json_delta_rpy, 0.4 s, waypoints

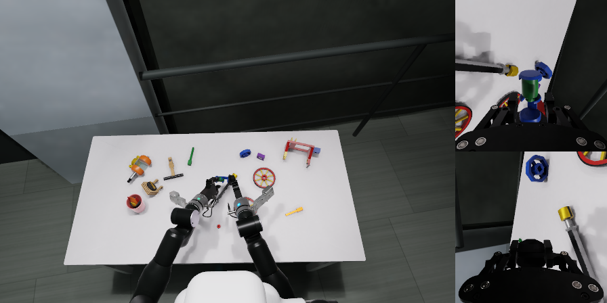R 500 -52 128, 85 13 -51, -48 -20 -86, 30. L 496 19 127, 70 -42 -58, 67 9 74, 29. Camera 50 -2 1277, 46 -3 -89, -6 -100 0

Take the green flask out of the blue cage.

{"right": {"position": {"x": 0.0, "y": -0.2, "z": -0.2}, "rotation": {"roll": -0.1, "pitch": 0.0, "yaw": 0.0}, "grip": 0.21}, "left": {"position": {"x": 11.4, "y": -3.3, "z": -11.9}, "rotation": {"roll": 1.0, "pitch": -0.1, "yaw": 2.0}}}
